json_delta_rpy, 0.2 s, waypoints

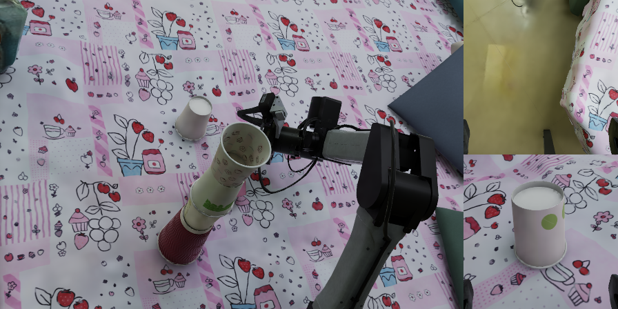R 442 -363 68, 72 58 -38, 62 -78 -2, 97. L 269 277 322, 46 1 -89, 3 -100 0, 98. Camera 76 199 846, 32 -53 -79, -50 -80 33

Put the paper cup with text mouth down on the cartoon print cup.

{"right": {"position": {"x": 6.7, "y": 0.8, "z": 2.7}, "rotation": {"roll": 0.6, "pitch": -1.2, "yaw": 1.0}, "grip": 1.00}, "left": {"position": {"x": 0.1, "y": 0.0, "z": 0.2}, "rotation": {"roll": 0.1, "pitch": -0.1, "yaw": -0.1}}}
